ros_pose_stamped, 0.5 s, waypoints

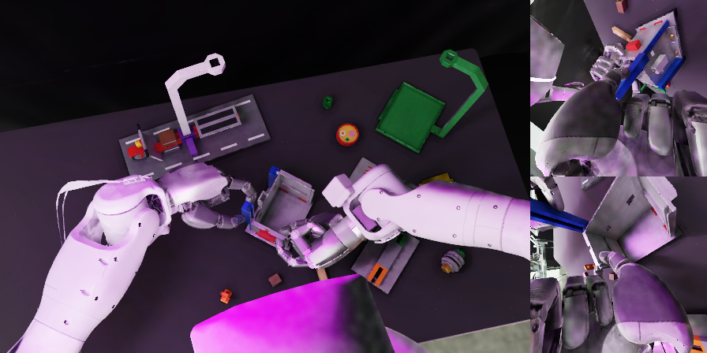R 345 -32 88, 47 77 -44, 82 -57 -11, 0, tips -41 -90 193, -41 -95 192, -28 -77 98, -6 -78 91, 12 -85 82. L 393 22 142, -39 -58 -71, 84 -55 -1, 15, tips -43 85 193, -44 109 194, -26 79 99, -6 81 93, 13 87 83. Camera 172 34 1059, 29 -6 -96, -21 -98 0
right_pose: {position: {x: 0.3452, y: -0.0319, z: 0.0876}, orientation: {x: -0.764, y: -0.367, z: -0.448, w: 0.287}}
right_gripper: {position: 0.0004}
right_thumb: {thumb_x: -0.0415, thumb_y: -0.0897, thumb_z: 0.1931}
right_index: {index_x: -0.0414, index_y: -0.0951, index_z: 0.1921}
right_middle: {middle_x: -0.0280, middle_y: -0.0772, middle_z: 0.0981}
right_ring: {ring_x: -0.0064, ring_y: -0.0777, ring_z: 0.0915}
right_little: {little_x: 0.0123, little_y: -0.0848, little_z: 0.0818}
left_pose: {position: {x: 0.3932, y: 0.0217, z: 0.1418}, orientation: {x: 0.813, y: 0.442, z: -0.336, w: 0.175}}
left_gripper: {position: 0.0153}
left_thumb: {thumb_x: -0.0435, thumb_y: 0.0850, thumb_z: 0.1931}
left_index: {index_x: -0.0442, index_y: 0.1086, index_z: 0.1935}
left_middle: {middle_x: -0.0262, middle_y: 0.0791, middle_z: 0.0991}
left_ring: {ring_x: -0.0060, ring_y: 0.0813, ring_z: 0.0934}
left_little: {little_x: 0.0128, little_y: 0.0866, little_z: 0.0831}

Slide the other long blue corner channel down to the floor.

right_pose: {position: {x: 0.3451, y: -0.0321, z: 0.0878}, orientation: {x: -0.764, y: -0.366, z: -0.447, w: 0.286}}
right_gripper: {position: 0.0000}
right_index: {index_x: -0.0416, index_y: -0.0957, index_z: 0.1925}
left_pose: {position: {x: 0.3926, y: 0.0221, z: 0.0873}, orientation: {x: 0.813, y: 0.443, z: -0.336, w: 0.174}}
left_gripper: {position: 0.0000}
left_thumb: {thumb_x: -0.0438, thumb_y: 0.0845, thumb_z: 0.1934}
